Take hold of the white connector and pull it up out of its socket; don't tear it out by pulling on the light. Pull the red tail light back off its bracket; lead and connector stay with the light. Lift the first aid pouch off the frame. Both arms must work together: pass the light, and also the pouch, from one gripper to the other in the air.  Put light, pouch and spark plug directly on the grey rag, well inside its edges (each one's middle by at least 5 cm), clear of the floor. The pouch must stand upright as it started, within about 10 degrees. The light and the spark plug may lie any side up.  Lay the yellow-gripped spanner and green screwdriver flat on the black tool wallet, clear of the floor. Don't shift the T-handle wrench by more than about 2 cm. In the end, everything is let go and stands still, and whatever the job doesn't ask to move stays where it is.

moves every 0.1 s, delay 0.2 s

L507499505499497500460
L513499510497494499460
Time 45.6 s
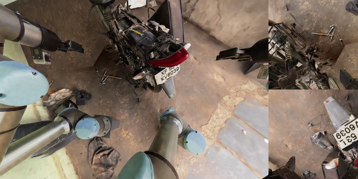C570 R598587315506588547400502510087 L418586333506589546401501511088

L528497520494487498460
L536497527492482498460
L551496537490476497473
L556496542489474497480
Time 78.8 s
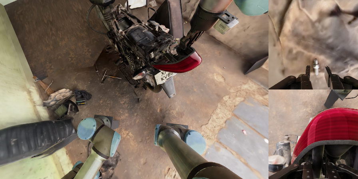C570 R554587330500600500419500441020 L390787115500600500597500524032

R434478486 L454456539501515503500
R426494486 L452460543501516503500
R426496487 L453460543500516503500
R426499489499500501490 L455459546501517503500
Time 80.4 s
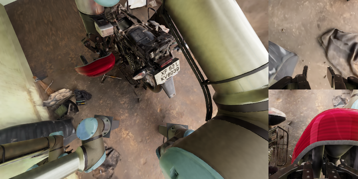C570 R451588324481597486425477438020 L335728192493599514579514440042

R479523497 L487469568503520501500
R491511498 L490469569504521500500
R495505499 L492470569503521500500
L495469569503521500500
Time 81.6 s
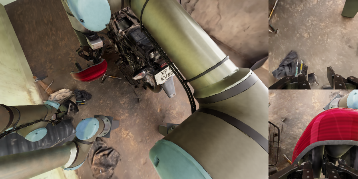C570 R442597323481597485425476438020 L331694264511596525518523404042

L521458560502518498500
L525456557502517498500
L527455555502517498500
L531453550502517497500
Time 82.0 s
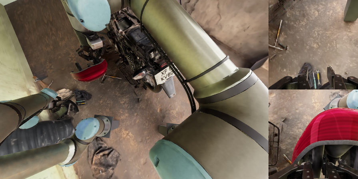C570 R442597323481597485425476438020 L338680287519595524496526403042

L533451547502517497500
L537449543502516497500
L539448540501516498500
L541446534501516497500
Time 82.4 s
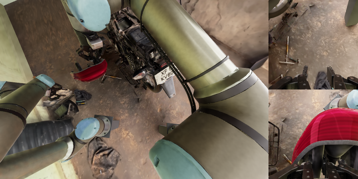C570 R442597323481597485425476438020 L350662305528594521477528407042

L542445531501515497500
L544444526501514497500
L545443522500514498500
L546442515500515498500
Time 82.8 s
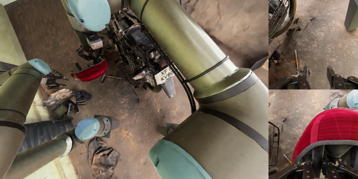C570 R442597323481597485425476438020 L365643318535592516460530414042

L547441511500515497500
L547441504500514497500
L547440499500513497500
L546440493500513497500
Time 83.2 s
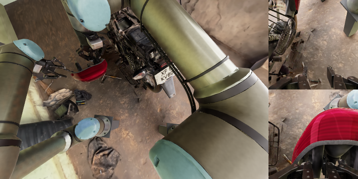C570 R442597323481597485425476438020 L384619324541591508444532424042

L546440490500513497500
L545441486500513497500
L545441485500512498500
L540447486500511498500
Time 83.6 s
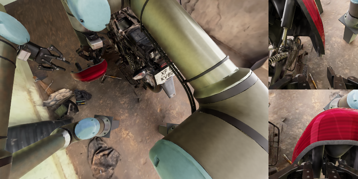C570 R442597323481597485425476438020 L399600321545589501435534432042

L535453488499510498500
L525467491499507498500
L518477493500505499500
L508490497
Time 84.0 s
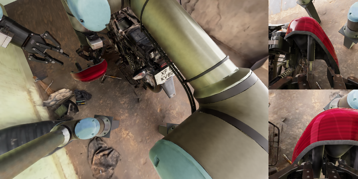C570 R442597323481597485425476438020 L414579316547588493426535442042

L503495498
hold
hold
hold
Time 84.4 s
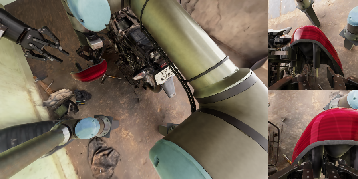C570 R442597323481597485425476438020 L416577315547588493425536444042

L504507498
L508514497
L516528494
L521536493
L519534494
L514525497
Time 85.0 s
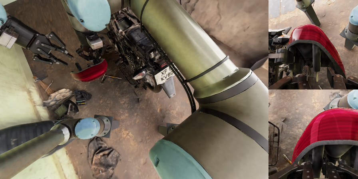C570 R442597323481597485425476438020 L419584314547588493425536444042

L508514499
L506509499
L503503499500500500460
L501502499500500500460
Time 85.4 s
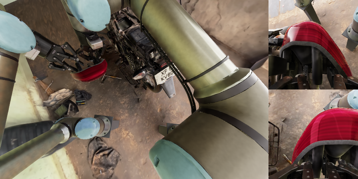C570 R442597323481597485425476438020 L424592313547588493425536444042

L500500500500500500460
L500501500500500500476
L500500500500500500481
L500500500500500500481
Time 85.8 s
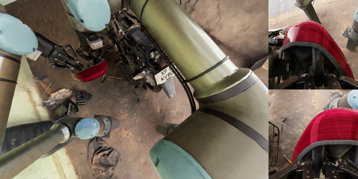C570 R442597323481597485425476438020 L425593312547588493425536444020

L500500500500500500481
hold
R501500501500500500514
R501500501500500500513
R501499501500500500513
R500499500500500500508
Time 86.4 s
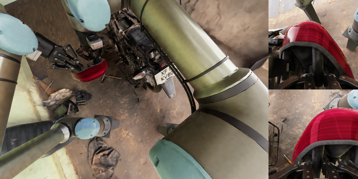C570 R442597323481597485425476438023 L425593313547588493425536444020

R501492501
R503486502
R507472505
R511464508501501500500
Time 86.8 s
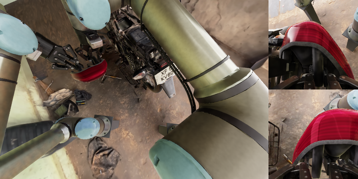C570 R442595323481597485425476438033 L425593312547588493425536444020

R527465519504503497500 L492501500
R541473529507505494500 L485502500500498500490
R554482537510507492500 L467503502500496501490
R557485539511507493500 L456504503501495501490
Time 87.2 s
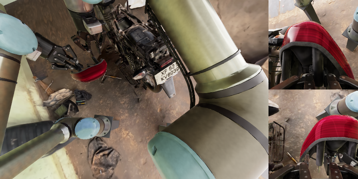C570 R451583330484598490422481440033 L422594312547588493426536444020

R559492541510507494537 L439505504501494501490
R558495542508506495537 L432506503501493501490
R557498542506505496536 L426508501501492502490
R556500543505504497525 L426510498502492502490
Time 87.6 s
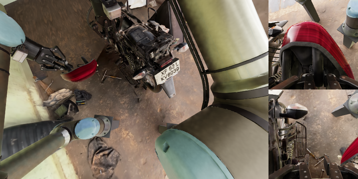C570 R472579345492600503416495445045 L402595313547588498430535438020

R556503544504502499513 L428514491502492502490
R555505544503502500500 L429516485502491502490
R555506544 L434521475502491502490
R554507545502502501500 L436524470502490502490
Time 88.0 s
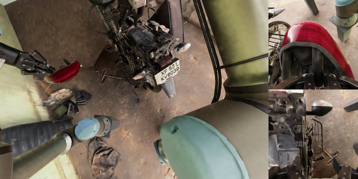C570 R491579359495599509414500448070 L379599311545589504435535433020

R554507546 L442528463502490502490
R554507546502502502500 L445529459502490502490
R554510545 L451531454502491502490
R554511545501503501500 L453532452502491501490
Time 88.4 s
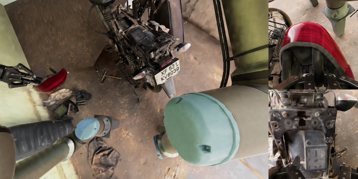C570 R511582376494599511413500450070 L356608300542590512443536426020

R551519543500505500500 L458534449502491501490
R549526541498508499500 L461535447502490502490
R541531533497508499500 L467538445502491502490
R535531528496508498500 L470538444502491502490
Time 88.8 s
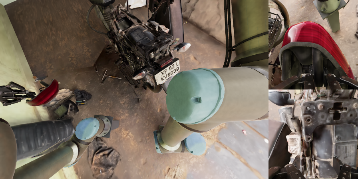C570 R530587392494599512411500454070 L339620282538590519452537420020

R523524519497506499500 L476540442502491501490
R517518514498505499500 L480540441502491502490
R508508506 L487542440502491502490
R504504503 L490542439502492502490
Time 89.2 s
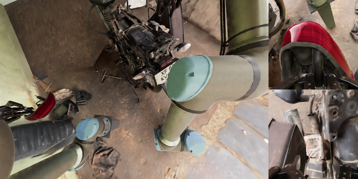C570 R543597402496600508407500463070 L328636258533591527462539416020

L496542439502492501490
L499542439502492501490
L503543439502492501490
L504543439501492501490
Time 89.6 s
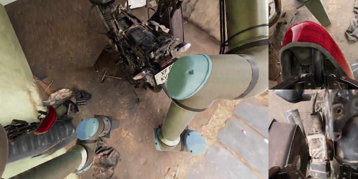C570 R544598402497600508407500464070 L326650239529590532469540414020

L506544440502493501490
L508544441502493502490
L512546442502493502490
L514546444502492501490
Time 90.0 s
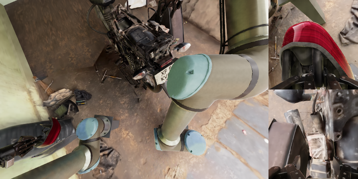C570 R544598403497600508407500464070 L327666216524590537477542412020

L517547445502492501490
L519548446503492501490
L523549448503493502490
L524549449503493502490
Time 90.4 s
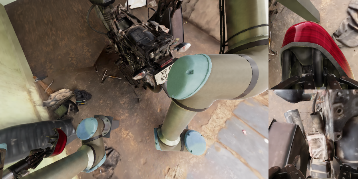C570 R544598403497600508407500464070 L333683195518589541486544411020

L527549452502493502490
L529550453502493501490
L531551455502493501490
L531551456503493502490
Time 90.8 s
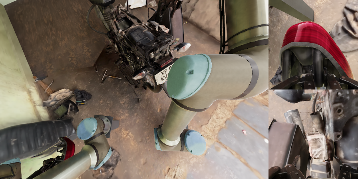C570 R544598403497600508407500464070 L342701177512588546493547412020

L532552459503493502490
L532553461503493502490
L534556465502494501490
L535557467502494501490
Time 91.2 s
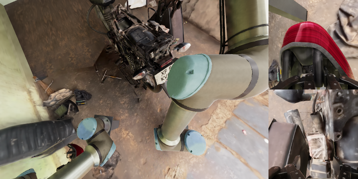C570 R544598403497600508407500464070 L354720161505587550500550413020

L536559473502495501490
L536560477502495501490
L537562483502496500490
L538563486502496500490
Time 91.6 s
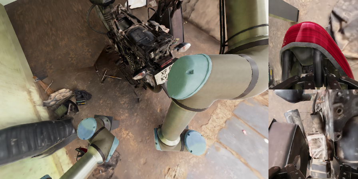C570 R544598403497600508407500464070 L368744149499585553506552415020

L534557490501497500490
L530550492501497500490
L521535494
L516525496
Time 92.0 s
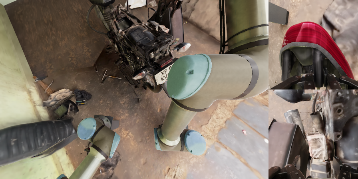C570 R544598403497600508407500464070 L380765144497584554509554416020

L507511498
L504505499
hold
hold
